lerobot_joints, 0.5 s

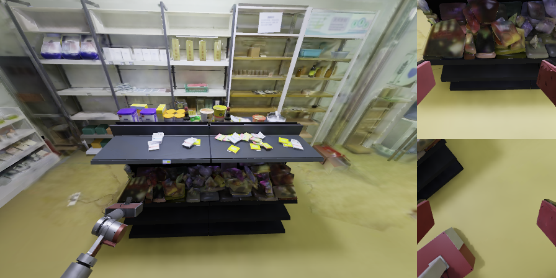R joints 49 -35 -9 -108 64 105 12, 194 -836 222, 32 -25 -91, -60 -80 0, 84. L joints -81 -89 102 -102 16 46 -19, 561 432 -92, 76 3 -65, 3 -100 -1, 84. Torso joints 392. Base. Head 0 34. Camera 51 0 715, 84 -1 -55, 0 -100 2
{"right_j1.pos": 49.3, "right_j2.pos": -35.2, "right_j3.pos": -8.6, "right_j4.pos": -108.0, "right_j5.pos": 64.4, "right_j6.pos": 105.4, "right_j7.pos": 12.3, "right_grip.pos": 100, "left_j1.pos": -81.5, "left_j2.pos": -89.3, "left_j3.pos": 102.2, "left_j4.pos": -101.5, "left_j5.pos": 16.4, "left_j6.pos": 45.9, "left_j7.pos": -19.5, "left_grip.pos": 100, "t1.pos": 392.1, "forward.pos": 0.0, "left.pos": 0.0, "turn_left.pos": 0.0, "pan.pos": 0.0, "tilt.pos": 33.7}

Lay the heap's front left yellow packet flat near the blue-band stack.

{"right_j1.pos": 49.3, "right_j2.pos": -35.2, "right_j3.pos": -8.6, "right_j4.pos": -108.0, "right_j5.pos": 64.4, "right_j6.pos": 105.4, "right_j7.pos": 12.3, "right_grip.pos": 100, "left_j1.pos": -81.5, "left_j2.pos": -89.3, "left_j3.pos": 102.2, "left_j4.pos": -101.5, "left_j5.pos": 16.4, "left_j6.pos": 45.9, "left_j7.pos": -19.5, "left_grip.pos": 100, "t1.pos": 392.1, "forward.pos": 21.9, "left.pos": 10.1, "turn_left.pos": 2.0, "pan.pos": 0.0, "tilt.pos": 33.7}
